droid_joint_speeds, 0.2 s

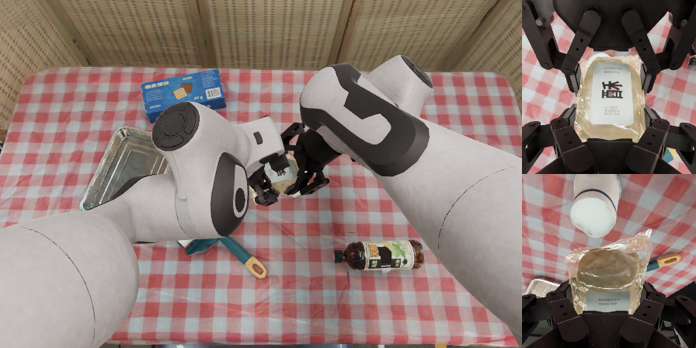R joints 0 20 9 -116 38 120 6, 525 -47 150, -24 54 -80, -91 -40 0, 69. L joints -11 9 -15 -135 -35 157 26, 511 -15 161, 16 -36 -92, -92 -40 0, 69. Camera 253 -19 860, 35 2 -94, 8 -100 1

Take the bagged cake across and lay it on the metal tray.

[-0.01, 0.01, 0.00, 0.02, 0.01, -0.04, 0.00, 0.00, 0.01, 0.00, 0.00, 0.01, 0.01, 0.00, 0.00, 0.19]
